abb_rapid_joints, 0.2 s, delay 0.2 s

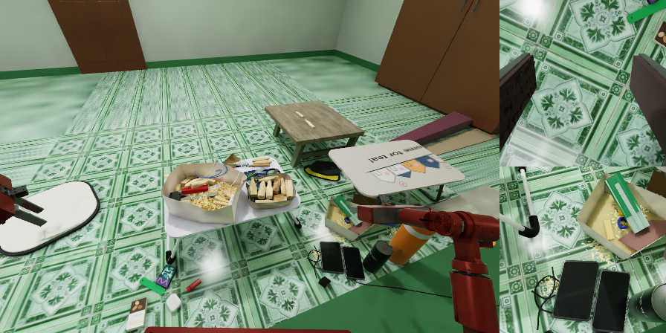R joints 120 -76 -83 -95 16 81 -7, 593 -404 151, 71 1 -71, 2 -100 1, 94. L joints -122 -29 110 -84 -73 87 43, 508 639 203, 23 -19 -96, -74 -68 -4, 52. Torso joints 200. Base. Camera 106 -1 737, 77 1 -64, 1 -100 1
T_ROB_R: MoveAbsJ [120.1,-75.8,-83.3,-94.6,16.2,81.4,-6.6], vmax, fine, tool0;
T_ROB_R: g_MoveTo 93.9;
T_ROB_L: MoveAbsJ [-121.8,-29.2,110.4,-83.6,-73.3,86.8,42.9], vmax, fine, tool0;
T_ROB_L: g_MoveTo 51.6;
Set_torso [200.0];
Set_base [0.0,0.0,0.0];

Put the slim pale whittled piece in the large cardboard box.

T_ROB_L: g_MoveTo 50.3;
Set_base [18.9,1.8,-2.2];
